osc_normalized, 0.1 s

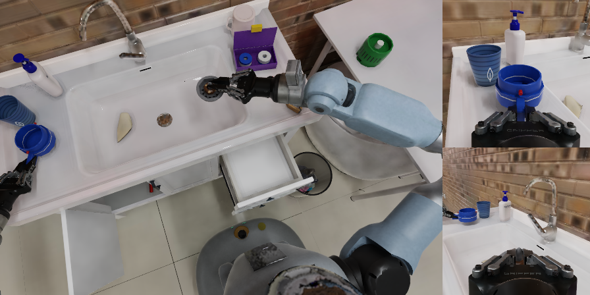R 560 -30 737, 55 78 -29, 82 -58 1, 13. L 577 542 616, 84 -32 -44, -35 -94 0, 14. Camera 201 73 1339, 28 -10 -95, -34 -94 0

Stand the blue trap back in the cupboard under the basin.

[0.000, 0.000, 0.000, 0.000, 0.000, 0.000, 1.00, 0.002, -0.013, 0.003, 0.001, -0.001, -0.007, 1.00]
